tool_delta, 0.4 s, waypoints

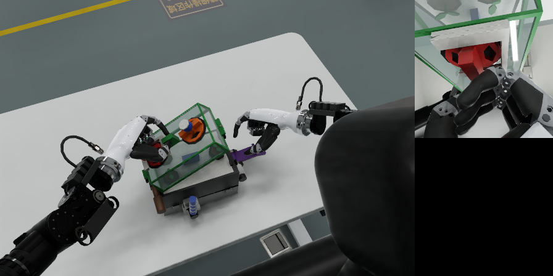R 83 843 553, -83 38 -40, -45 -4 89, 46, tips -68 107 188, -75 175 205, -73 119 151, -92 124 140, -112 129 130. L -82 741 500, 93 26 27, -24 -13 96, 12, tips 49 119 184, 52 169 194, 53 126 143, 74 131 135, 94 134 126. Camera 968, 0 83 56, 100 0 0

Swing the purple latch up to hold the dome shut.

R459494468489533505498t500499500i500500500 L511499535505531498488t500500500i500500500
